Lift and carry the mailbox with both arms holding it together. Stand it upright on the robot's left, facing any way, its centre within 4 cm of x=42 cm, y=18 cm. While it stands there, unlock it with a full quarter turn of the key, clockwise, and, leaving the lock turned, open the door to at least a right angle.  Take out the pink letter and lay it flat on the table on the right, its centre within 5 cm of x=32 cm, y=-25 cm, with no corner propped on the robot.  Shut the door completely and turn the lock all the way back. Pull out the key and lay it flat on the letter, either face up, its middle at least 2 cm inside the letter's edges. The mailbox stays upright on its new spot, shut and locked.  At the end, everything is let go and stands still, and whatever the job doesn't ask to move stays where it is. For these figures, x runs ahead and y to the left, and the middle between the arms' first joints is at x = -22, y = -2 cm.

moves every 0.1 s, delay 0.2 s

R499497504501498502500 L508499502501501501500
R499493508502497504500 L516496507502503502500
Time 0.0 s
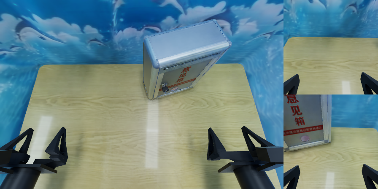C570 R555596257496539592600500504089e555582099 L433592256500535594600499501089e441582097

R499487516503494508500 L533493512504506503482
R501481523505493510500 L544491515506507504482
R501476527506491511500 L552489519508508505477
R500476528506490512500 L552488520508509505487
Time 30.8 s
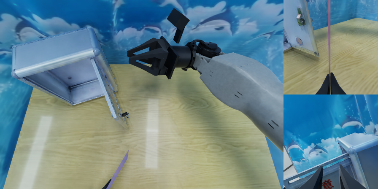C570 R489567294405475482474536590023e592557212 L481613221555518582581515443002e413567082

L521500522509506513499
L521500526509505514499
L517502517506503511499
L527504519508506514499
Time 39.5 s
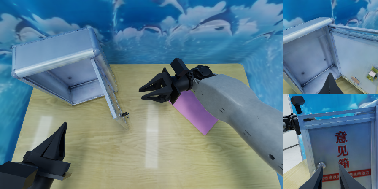C570 R496597279409481464461510592023e587563208 L450575261520515597596519477000e427582102

R492517486504498500500 L463471535496491490500
R492507491 L467473535497492491500
R492502495 L471475536498493493500
R495500497 L479484536499495495500
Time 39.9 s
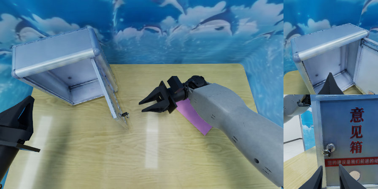C570 R495605273410483460459505591023e584566207 L434565274510519598599505489000e431588117

R497499499 L485489537500496496500
Re504494506 L491495533
Re505493506 L495498529
L498498521
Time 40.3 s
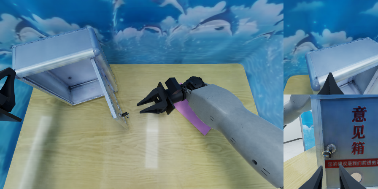C570 R493606272410482460458505591023e584566207 L428561287506521598600500494000e433591132

R501495505 L499498515
L500498508
R500502498 L500499503
R500502498
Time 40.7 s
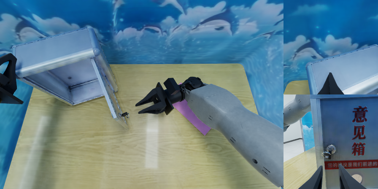C570 R493605272410483460458504591023e584565208 L427561293506521598600499494000e433592139

hold
hold
L500498501
hold
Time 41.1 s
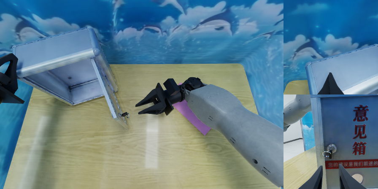C570 R493605272410482459458505591023e584565208 L427561293506521598600499494000e433592139

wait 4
R494498497 L500505500
R489497495 L500509500
R483496492 L500515500
R479495490 L501518499
R480495490 L501518498
R483496491 L501519497
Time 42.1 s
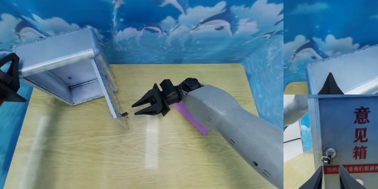C570 R487604270410483460459504591023e585565208 L426563294506519598600499494000e433592139

R490499494500500500496 L501518497
R494500495500500500495e503497502 L501520497497500500500
R497500497500500500486e503497503 L501520497496500500500
R499499499500500500489 L501519498496499500500
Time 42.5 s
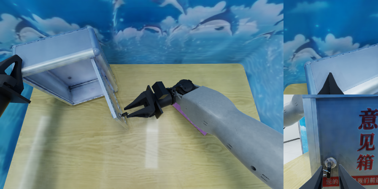C570 R483603268410483460459504591019e585565207 L426564294506515599600500494000e433592138

R501497503 L501519498495500500500
R501498501 L501519497495500500500
L501520497495500500500
L501519498495500500500
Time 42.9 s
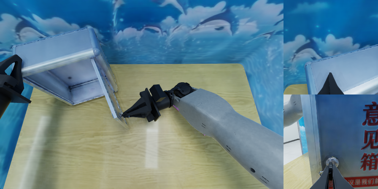C570 R482604267410483461460505591006e585565207 L426564294505515599600500495000e433592138

R501498500500499500495 L501519498495500500500
R500499500500499500495 L501519497495500500500
L501520497495500500500
L501520498495500500500
L501520497495500500500
